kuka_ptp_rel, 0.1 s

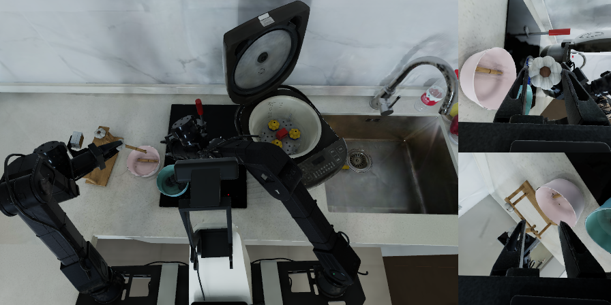R joints 54 132 -105 1 1 100, 368 161 341, 32 72 -62, -67 -29 -68, 40. L joints 24 103 -28 -63 -71 -54, 373 312 361, 61 -74 -28, 4 -32 95, 38. Camera 20 -43 1116, 39 0 -92, -3 -100 -1

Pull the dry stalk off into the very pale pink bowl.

R: PTP_REL {A1 0.35, A2 0.25, A3 0.84, A4 -2.73, A5 0.39, A6 4.05}
R: GRIP(39.6)
L: PTP_REL {A1 0.08, A2 -0.23, A3 -0.23, A4 0.54, A5 0.04, A6 0.45}
L: GRIP(0.0)
